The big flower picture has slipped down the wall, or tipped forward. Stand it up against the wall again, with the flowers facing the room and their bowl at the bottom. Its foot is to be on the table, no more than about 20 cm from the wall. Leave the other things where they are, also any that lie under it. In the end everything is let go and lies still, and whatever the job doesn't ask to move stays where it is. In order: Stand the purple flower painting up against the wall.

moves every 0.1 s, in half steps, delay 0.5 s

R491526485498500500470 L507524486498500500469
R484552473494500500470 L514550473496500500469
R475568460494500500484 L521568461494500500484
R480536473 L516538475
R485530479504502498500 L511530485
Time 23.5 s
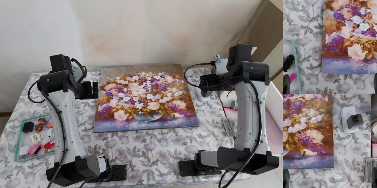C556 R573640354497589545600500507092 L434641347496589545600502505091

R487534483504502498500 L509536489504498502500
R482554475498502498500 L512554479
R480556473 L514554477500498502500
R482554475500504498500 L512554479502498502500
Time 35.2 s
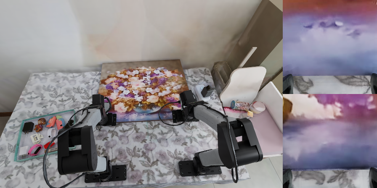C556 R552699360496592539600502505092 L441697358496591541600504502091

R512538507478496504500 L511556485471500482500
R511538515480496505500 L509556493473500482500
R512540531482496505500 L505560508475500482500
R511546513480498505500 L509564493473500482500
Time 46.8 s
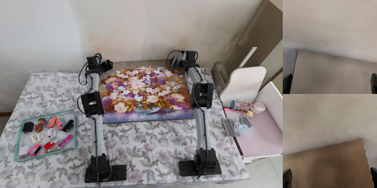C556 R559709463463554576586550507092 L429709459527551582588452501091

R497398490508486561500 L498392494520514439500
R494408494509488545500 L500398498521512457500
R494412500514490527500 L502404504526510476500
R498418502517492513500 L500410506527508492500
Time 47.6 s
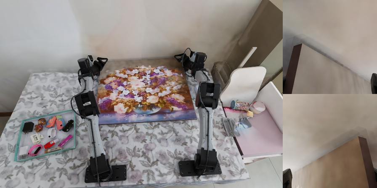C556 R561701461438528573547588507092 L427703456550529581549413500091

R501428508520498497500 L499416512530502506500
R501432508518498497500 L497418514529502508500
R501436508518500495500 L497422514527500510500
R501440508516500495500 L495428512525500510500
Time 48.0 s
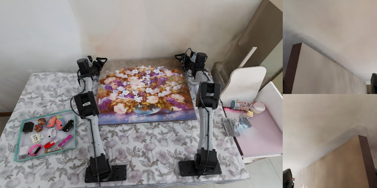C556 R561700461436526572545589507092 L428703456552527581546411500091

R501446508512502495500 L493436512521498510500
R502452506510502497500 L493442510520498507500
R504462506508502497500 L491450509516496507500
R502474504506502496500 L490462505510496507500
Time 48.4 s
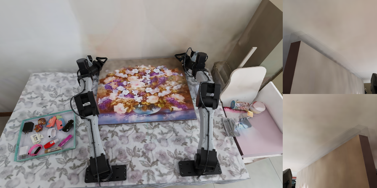C556 R561698461435524572544589509092 L428701456554524581545411497091

R504486504 L490474503504496504500
R504498502 L490486503502496504500
R506508502 L490496503
R506514502 L490504501
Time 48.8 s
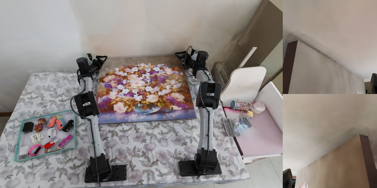C556 R561693461435521573544589513092 L429696457555519582547412489091

R506518502 L490508501
R506518500 L492508501
R506518500 L492508501
R506518500 L492508499
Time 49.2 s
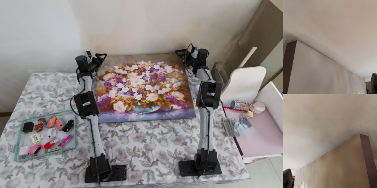C556 R560690462435520573545588516092 L429692457555518582548413487091

R506518500 L492508499
R506518500 L492508499
R506518500 L494508500
R506516500 L494508500
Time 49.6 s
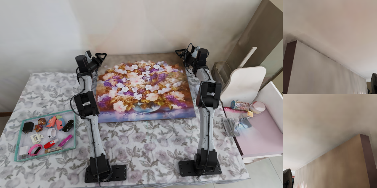C556 R560689462435520573545588517092 L429692457554518582548413488091

R504506500500502498495 L492502499500498504495
R502496500502502494495 L490498501501496508495
R504486498507504488491 L488490501505494518491
R506476496513504483491 L484480499508494525491
R510454497520506479491 L482460499516492531491
R514432497526506476491 L482440497522492536491
R516408497532508478491 L484412495530492534491
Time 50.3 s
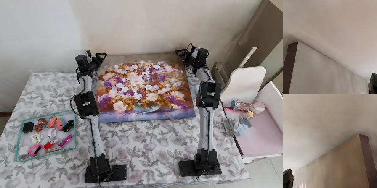C556 R560690462435520573546587517088 L428692458553519583550414488087

R522390498537508481491 L488388495536492533491
R522366496543508487491 L492364493542494525491
R521348491547508491491 L497346492549496518491
R521338485548506495491 L499336488553500514491
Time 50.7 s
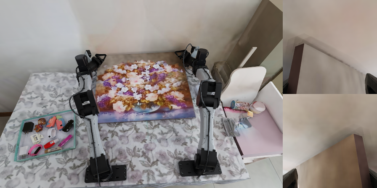C556 R560688461437522575553582520075 L427691457548523585560421488075

R519332481548506499491 L503328482553502510491
R520328477550504502491 L506324476554502506491
R520326471550504504491 L508326471556504506491
R519326465552504504491 L511326465558504504491
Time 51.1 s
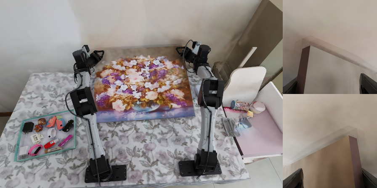C556 R560674460440514579559575531062 L425675456542518589569431481062

R517326461552502504491 L511328461558504504495
R517326455556502506491 L513330455560504506495
R516324451558502506491 L514328449562504506495
R513356459546502503491 L513364457550504506506
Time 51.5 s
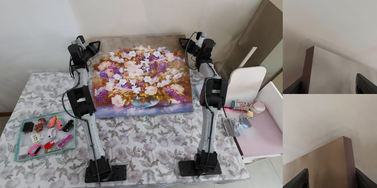C556 R561649457441495581560564548048 L424649454540497592572440466055

R514350449550502504491 L516358449554504506500
R514348443552502504491 L518356443556506506500
R515344435560502504491 L519350433562506506500
R513342427564502503491 L521352427568506507500
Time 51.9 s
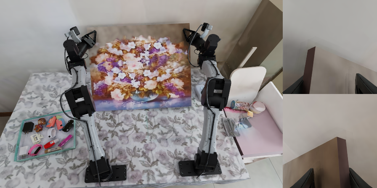C556 R562633454441479578559555559036 L424632450540480589573448456055

R515374429562504502495 L521390429564506505500
R516416439556504504495 L521430437558508502500
R517460453548502505495 L522470449550508502500
R517488465542500507506 L519490453546508501500
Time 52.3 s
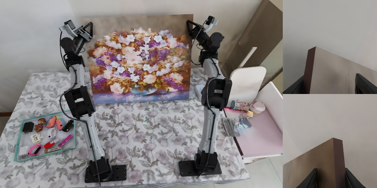C556 R562615448441461571558542570030 L425611444540461583575463446055

R514508473534500506500 L519506459540508501500
R516510473530500506500 L519512461536508501500
R513514483522502506500 L518518473528510500500
R513516491518502505500 L518526479520508497500
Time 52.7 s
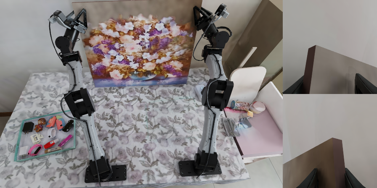C556 R563592433442437551558512580030 L426590431542436564577488437054

R510516503508502505500 L517528491512508497500
R509518511 L516530501506508498500
R509518517 L516530507500508498500
R509516517496502504500 L515530509500508498500
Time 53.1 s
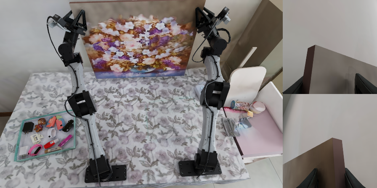C556 R564593429443429541558500582030 L426589426543427553577499436054

R509518519494502504500 L515530511498508498500
R509518519494502504500 L515530511498508498500
R509516521494502504500 L515528513498508498500
R509516519494502504500 L515522511496506498500
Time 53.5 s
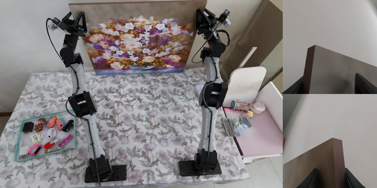C556 R564593427443426536558495582030 L427589423543424549577503436054

R509510515494502504500 L514510507
R505502510 L512500501
R504494504 L510494497
R500486496 L506492494
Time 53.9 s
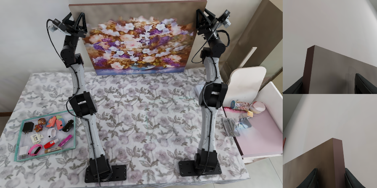C556 R564594427443426536558495581030 L427592424543424549576502435054

R500486496 L506492494
R500486494 L506492494
R499480492 L504492494
R499482492 L504496494
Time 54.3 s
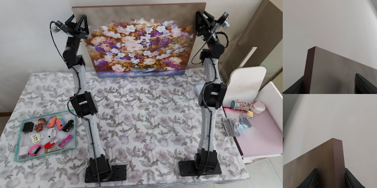C556 R565597429444427538558498582030 L427593425543424549575500434054

R497482490 L504500498
R497484492
R496486494 L502504502
R496492496 L504506504
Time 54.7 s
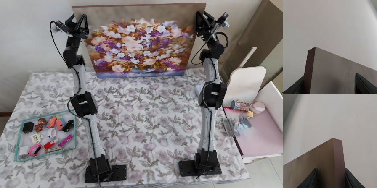C556 R565597430445426539558500582030 L428592425543424549575500434054

R496494496 L504508504
R496494496 L504506504
R496494496 L504506504
R496496498 L504506506
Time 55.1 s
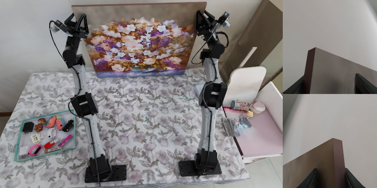C556 R566596429445426539558499581030 L428591424543423548575501434054

R496496498 L504506504
R496496496 L504506504
R496496496 L504504504
R496496496 L504504504
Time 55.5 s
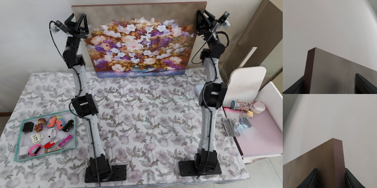C556 R566595429445426539559499581030 L428592424542423548575501434054

R496496496 L504504504
R496498496 L504504504
R496498496 L504504504
R496496496 L504502502
R496494494 L504498498
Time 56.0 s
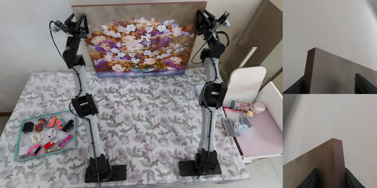C556 R566595429445426539559499581030 L427592424542423548575500434054

R497492492 L504494496
R499492490 L504492494
R499492490 L504492494
R499492490 L505486490
R499492492 L505484490504500504506
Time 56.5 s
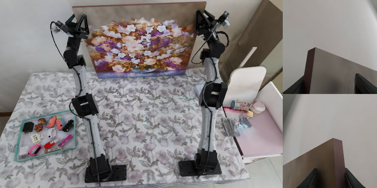C556 R565596430444427540559500581030 L427593425542424549575499434054

R500492494 L505486490
R500494494 L505486490
L505490490
R498506504 L502498496
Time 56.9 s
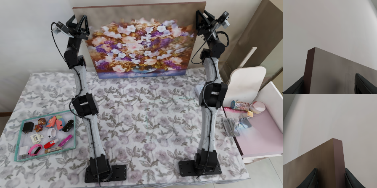C556 R565596430444427540559499581030 L427594426542424549575499434054

R498508506 L500504500
R498508506 L502504500
R498508506 L500504500
R498508506
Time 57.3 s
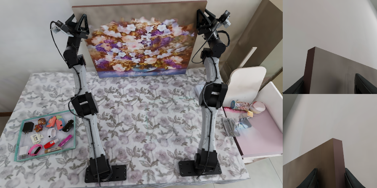C556 R566594428444426538559497580030 L428592425542423548576500435053

R498508506
R497522508 L500516502
R497534510 L500528502498502502500
R495540510 L500534504
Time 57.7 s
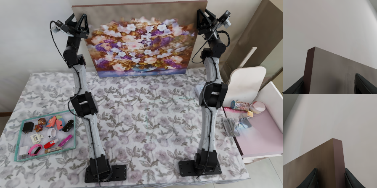C556 R566594428445426538559497580030 L428592425542423548576501435053

R493532508496498496500 L497538508
R489526509496500494500 L493546516496500496500
R487526519493500491500 L490552529490500493500
R488528521493500491500 L490554531490500493500
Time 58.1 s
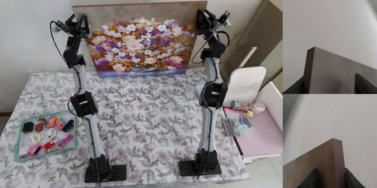C556 R566596429445425538559498581030 L428592425544424548575502434053

R486532523493500491500 L489558535490500493500
R488536525492500493500 L489560537490500493500
R488540525492500493500 L491560535490500495500
R490542527492500495500 L494554534490500495500
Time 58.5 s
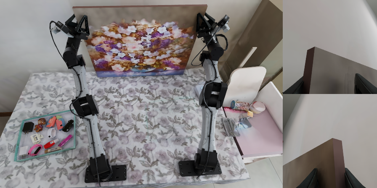C556 R567598428446424537559498581030 L429592423545424547575504434053

R492542528492498495500 L494548528492500495500
R492544528490498497500 L494546528492500495500
R492546528490498497500 L494546528492500495500
R492548528490498497500 L496548528492500495500
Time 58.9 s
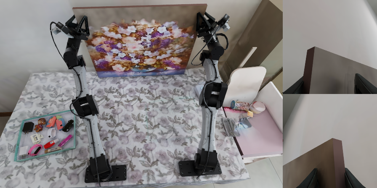C556 R566597428445425537559497581030 L428594424545424547575503434053

R490544525490498495500 L494546528492500495500
R490542525490498495500 L494546528492500495500
R490542525490498495500 L494546528492500495500
R490542525490498495500 L494546528492500495500
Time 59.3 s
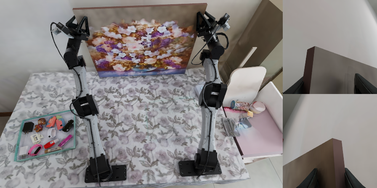C556 R566597428445425537559497581030 L428594424545424547575503434053

R490542525490498495500 L494546528492500495500
R490542525490498495500 L494546528492500495500
R490542525490498495500 L494546528492500495500
R500500500500500500500 L500500500500500500500
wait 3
R500506504 L500506506
R499508508496500498500 L497508508496500498500
R497512512 L497512512
R497520518492500497500 L497514514494500498500
R494526522490500495500 L495526520492500495500
R496536528488500495500 L496530522492500495506
R494540530488500495500 L494534526492500495500
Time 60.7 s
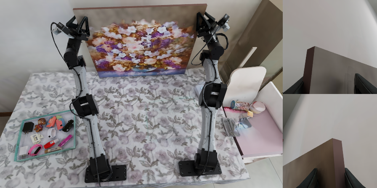C556 R566597428445425537559497581030 L428595424545424548575503434053

R494546532486500495500 L492544528490500493500
R494546532486500495500 L492546529490500493500
R494548532486498495500 L494542526492500493500
R490544529488500493500 L490546527494498494500
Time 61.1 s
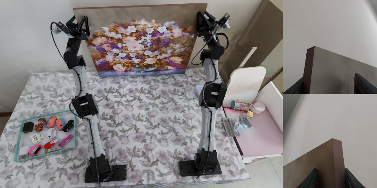C556 R566597428446424537559497581030 L429594424545425548575503434052

R490542529488500493500 L490546527495498492500
R490542529488500493500 L490546527495498492500
R490542527488500493500 L490544525495498492500
R490542527488500493500 L490544525495500492500
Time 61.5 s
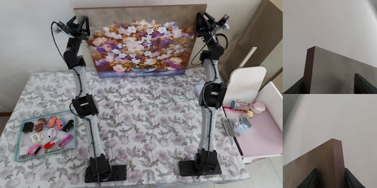C556 R567598429446425538559498581030 L429595425546426549575502434052

R490542527488500493500 L490544525495498492500
R490536525490500493500 L490536521495498492500
R492530522492498495500 L491526515496498494500
R495528520492498495500 L493522516496500494500
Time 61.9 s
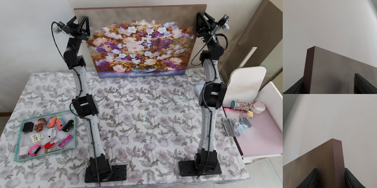C556 R567599429446425538559498581030 L429595426546426549575502434052

R495530520492498497500 L493524518496500496500
R497532520492498497500 L495524518496500496500
R497532520492498497500 L495524518494500496500
R497530518492498497500 L495524516494498496500
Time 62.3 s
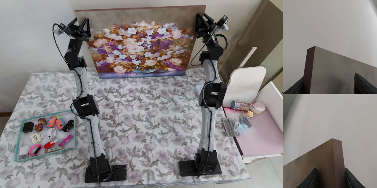C556 R566600430445426539560498580030 L428598427545426550575501434052

R497530518492498497500 L495522516494498496500
R497530518492498497500 L495522518494498496500
R495530518492498497500 L495522520494500496500
R497530518492498497500 L495522520494500496500
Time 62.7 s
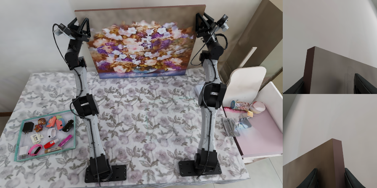C556 R566600431445426539560499580030 L428598427545426549575501434052

R497530518492498497500 L495522520494500496500
R497530518492498497500 L495524520494498496500
R495530518492498497500 L495522520494498496500
R497530518492498497500 L495522518494498498500
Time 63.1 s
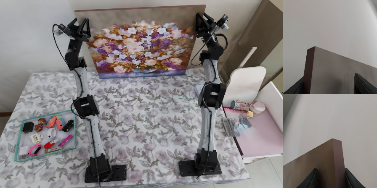C556 R566600430445426539560498580030 L428598426545425549575501434052

R487534517492496495535 L494532526490498499518
R475538518492494495535 L494544532488498499518
R476558528486494493521 L488570549480496503511
R487576539483494491500 L475596566470494506500
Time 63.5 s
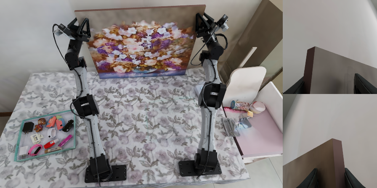C556 R566600431445426539560499580030 L428598426545425549575501434052

R487576539481494491500 L475594566470496506500
R486596551475492488500 L476620583459496507500
R488596551473492490500 L476618583459498507500
R487616563467492488500 L477640593451500509500
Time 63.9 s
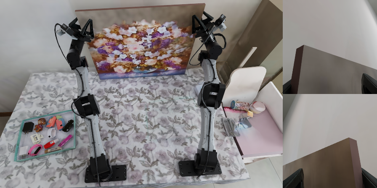C556 R564600431444427539560497580065 L431598426547425547574505433070

R487614563465490489500 L475638592451502507500
R490610559467488492500 L476632588452502503500
R490608555466488494500 L474626584454502501500
R490602551468488494500 L472618580456502497500
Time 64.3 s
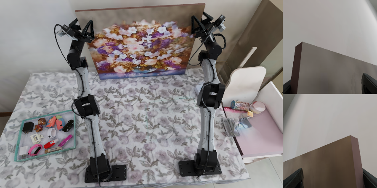C556 R563601432443428540562495579065 L432599426547426548576508436070

R490614559465488491500 L474632588452504501500
R492594550470488494500 L474630584454504499500
R495588546472490496500 L474624582454502499500
R492604550468490494500 L472624582452500501500
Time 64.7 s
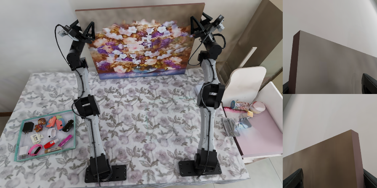C556 R563603433442430541562494578065 L432602428550429550577509436070

R495600548468490494500 L470620580454500499500
R495588542472490496500 L471618576456500497500
R495588544470492494500 L470642586450500500500
R497584540472492496500 L470636582452500499500
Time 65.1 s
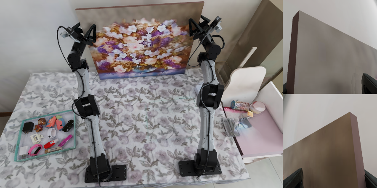C556 R562608437440433545562497579065 L433607431552433553576508435070

R499582538474492498500 L470632580452500499500
R499578536474492500500 L469628576454502495500
R500574534476492500500 L469624572456502495500
R502574532478492500500 L467622572456502493500
